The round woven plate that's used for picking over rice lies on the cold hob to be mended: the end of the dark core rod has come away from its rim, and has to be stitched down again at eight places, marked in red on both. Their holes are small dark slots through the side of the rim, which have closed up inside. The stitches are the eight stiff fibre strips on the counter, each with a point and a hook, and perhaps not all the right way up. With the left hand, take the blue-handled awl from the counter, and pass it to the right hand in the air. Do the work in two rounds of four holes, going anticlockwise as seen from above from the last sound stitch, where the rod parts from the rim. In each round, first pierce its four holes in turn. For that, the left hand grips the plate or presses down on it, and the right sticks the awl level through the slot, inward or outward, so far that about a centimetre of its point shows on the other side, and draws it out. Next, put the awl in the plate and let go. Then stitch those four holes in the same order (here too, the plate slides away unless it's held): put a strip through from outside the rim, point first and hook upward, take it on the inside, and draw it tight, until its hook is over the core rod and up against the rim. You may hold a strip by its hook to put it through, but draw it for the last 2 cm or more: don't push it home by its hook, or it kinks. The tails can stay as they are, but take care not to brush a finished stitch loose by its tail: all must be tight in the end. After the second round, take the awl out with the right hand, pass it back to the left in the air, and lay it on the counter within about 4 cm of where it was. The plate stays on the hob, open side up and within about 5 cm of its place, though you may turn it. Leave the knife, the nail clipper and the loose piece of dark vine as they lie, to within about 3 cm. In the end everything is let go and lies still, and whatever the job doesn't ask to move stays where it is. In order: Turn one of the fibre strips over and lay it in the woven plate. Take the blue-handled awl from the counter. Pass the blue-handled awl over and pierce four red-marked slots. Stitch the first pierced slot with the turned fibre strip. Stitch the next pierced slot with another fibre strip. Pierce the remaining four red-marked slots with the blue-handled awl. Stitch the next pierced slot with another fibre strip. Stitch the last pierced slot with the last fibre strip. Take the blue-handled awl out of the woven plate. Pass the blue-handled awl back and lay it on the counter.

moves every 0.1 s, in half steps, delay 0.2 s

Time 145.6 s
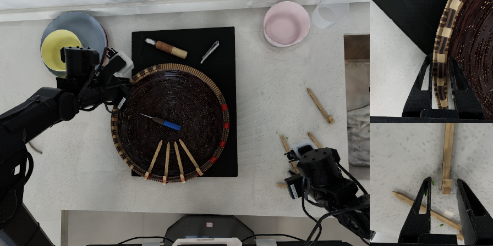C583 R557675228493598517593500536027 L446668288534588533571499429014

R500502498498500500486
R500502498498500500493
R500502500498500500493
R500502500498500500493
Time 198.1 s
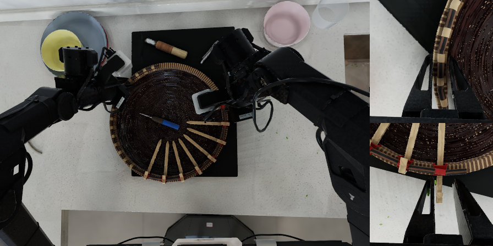C583 R506656271474596494475499597021 L445668288533588533571500430014

R488516497
R490518497
R492518497
R492518495
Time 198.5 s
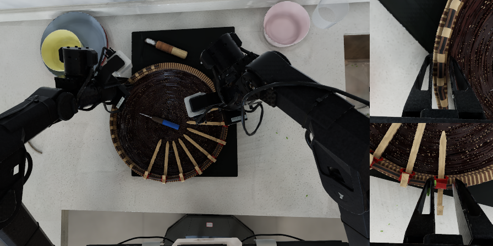C583 R504658270474596494474500597021 L445668288533588533571500430014

R492516495
R492516495
R496510498
R498506498
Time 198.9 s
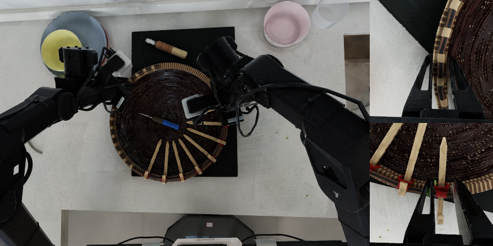C583 R503661270475596493474500597021 L445668288533588533571500430014

hold
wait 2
R500524500
R500544498
R502540496
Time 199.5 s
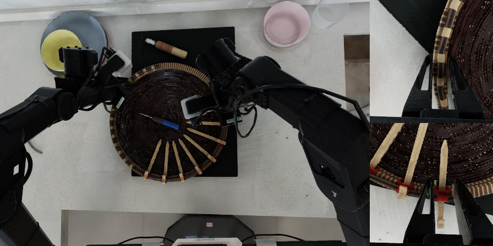C583 R502662270474596494475499597021 L445668288533588533571500430014

R502524496
R500506500500498500478
R500500502500498500478
R502498502500500500491
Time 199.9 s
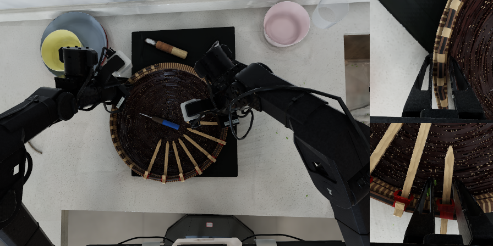C583 R502668269475597493474500597009 L445668288533588533571500430014

R500498502500500502493
R500498502500500502493
R502498500500500500493
R492500497
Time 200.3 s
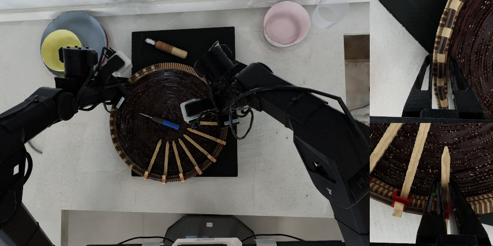C583 R502667269475596493474500596007 L445668288533588533571500430014

R478500494
R470498494
R466500492
R465500490
R465500490
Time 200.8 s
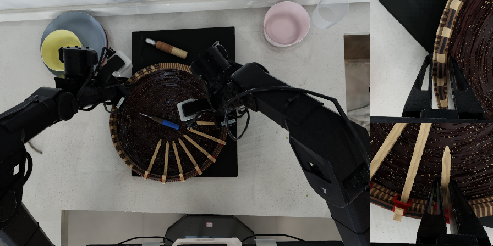C583 R499667268475597493474501597007 L445668288533588533571500430014

R465500490
R465500492
R472500492
R478500492
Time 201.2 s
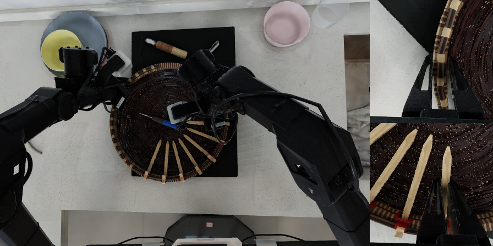C583 R494667267476597493475501597007 L445668288533588533571500430014

R482498493
R484498495
R484498495500498504514
R484498495500498504511
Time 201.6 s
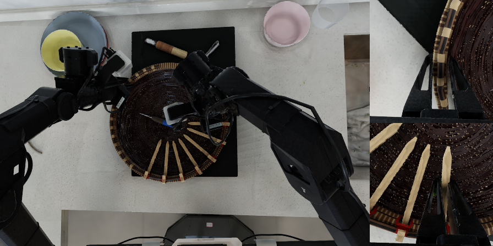C583 R493668267477597493475501597007 L445668288533588533571500430014

R486498495500498504508
R494500498
hold
hold
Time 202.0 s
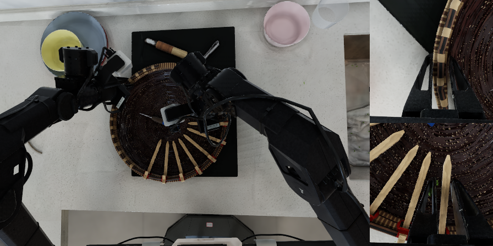C583 R491667266475597493474500597017 L445668288533588533571500430014

R502478500
R506456500
R522442506
R533434512
R525452512
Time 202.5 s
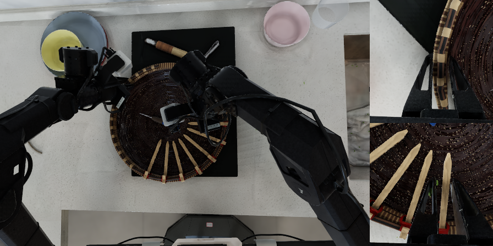C583 R492663266475597492473501596017 L445668288533588533571500430014

R513474509
R504490504
R504498500
hold
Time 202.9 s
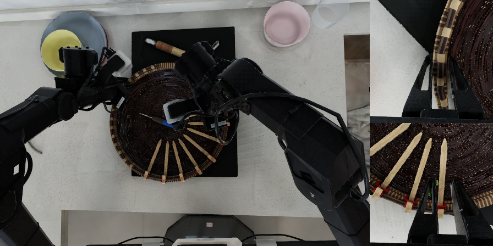C583 R494656267474596493474500596017 L445668288533588533571500430014

hold
hold
R476502496502514506517
R450506493501530512517
R437506490501534516509
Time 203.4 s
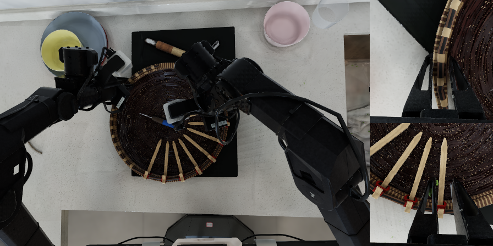C583 R493657267473596494478500598024 L445668288533588533571500430014

R431500485503532516500
R433502487503532516500
R433502487503532516500
R459500491501518510500
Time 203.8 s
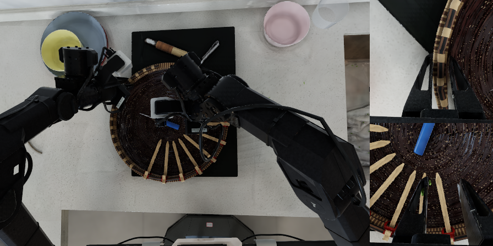C583 R481659266463593503504499600033 L445668288533588533571500430014

R463502491501514508500
R460504495501520510500
R460506493501520510500
R473508488500510506500
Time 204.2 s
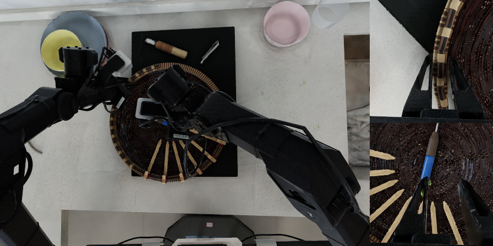C583 R473658265456589510520498598033 L445668288533588533571500430014

R481510491500508504500
R482512495500510502500
R482514495500508502500
R482514493500506504500
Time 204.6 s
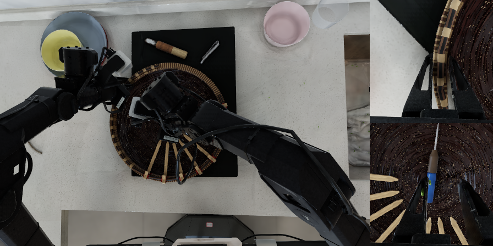C583 R469659264454588514528499596033 L445668288533588533571500430014

R484514495500506504500
R486512495500506502500
R486512495500506502500
R490510495
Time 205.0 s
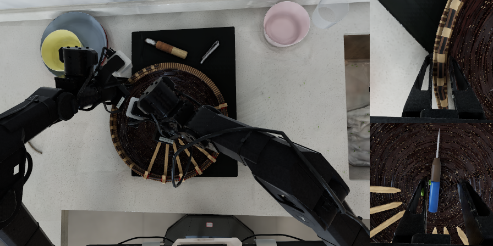C583 R466661264453587516532500595033 L445668288533588533571500430014

R496506496
R498504498
hold
hold
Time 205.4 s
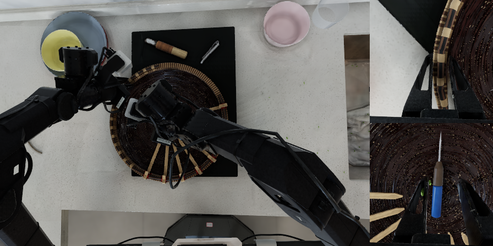C583 R465662263453587516533500594033 L445668288533588533571500430014

hold
R490528497500502500500
R484556495500504500500
R489564491
R497558488
R500534496
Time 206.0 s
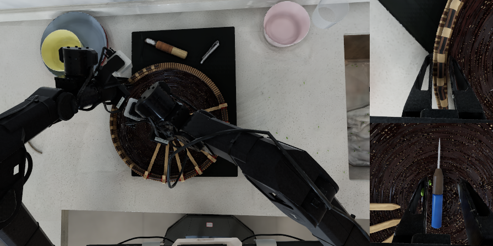C583 R463670263452586517535500594033 L445668288533588533571500430014

R502518500
R500508502
R500504500
R502504500500500500466
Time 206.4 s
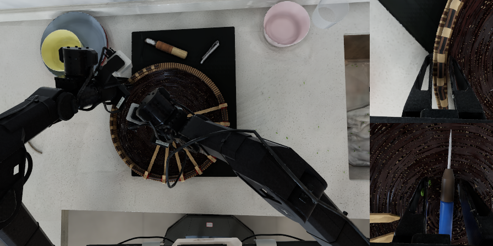C583 R462673262453586517535500594033 L445668288533588533571500430014

R502502500500500500466
R502500500500500500480
R500500500500500500487
R502500500500500500487
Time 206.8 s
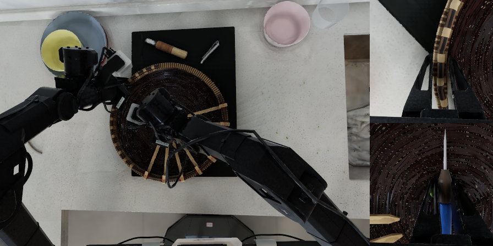C583 R462674262453586517535500594013 L445668288533588533571500430014

R502500500500500500487
L500500500500502500523
L500500500500502500523
L500500500500500500518
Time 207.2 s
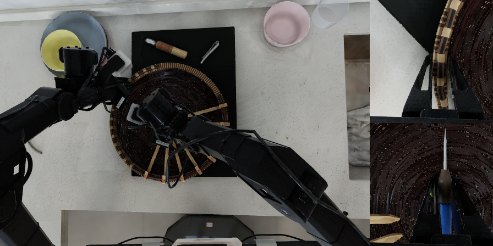C583 R462674262453586517535500594013 L445668288533588533571500430017

L500488506
L499488508
L500488506
L500492504
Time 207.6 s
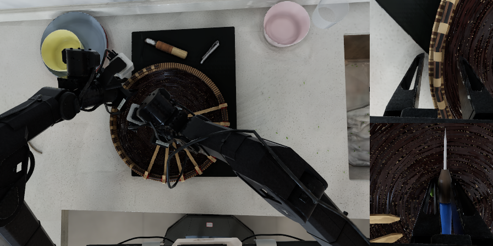C583 R462674262453586517535500594013 L445669287533589531571498430035

R500458500 L494452502
R500416500 L488410501
R495386508 L488402495501492490500
R489372511503502508490 L493420489499484482500
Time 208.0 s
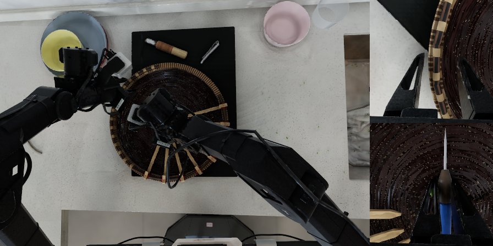C583 R464668261456588515534501594013 L444659286534589531571497430035

R499402508493506514490 L492456467490480477500
R510436505483510519490 L491474457484478475500
R518460503477512518490 L491478457484476475500
R526472508475514518490 L493472461488476473500
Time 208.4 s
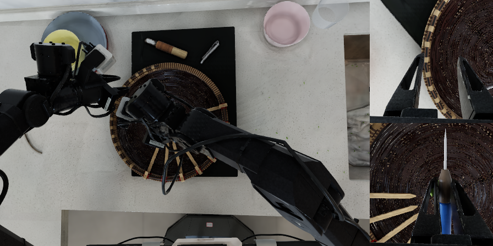C583 R462652261448585511536510593013 L445650282544585530577482439035

R526474508475514520490 L493472461490476473500
R524470508477516520490 L491474459488476475500
R524468508477516520490 L493474459486476473500
R524468506477514520490 L493472459488476473500
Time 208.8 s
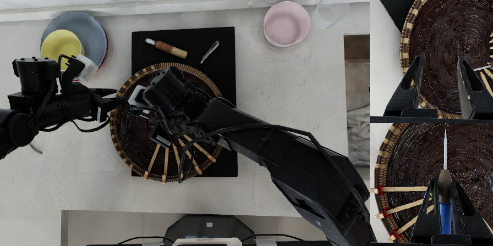C583 R467649260438578498542535583013 L445644273556577531581459457035

R524470508477514520490 L499474460488476475500
R524472508477514520490 L505476460488476475500
R524472508475514520490 L517480463488476473507
R524472506475514520490 L525482462488476473507
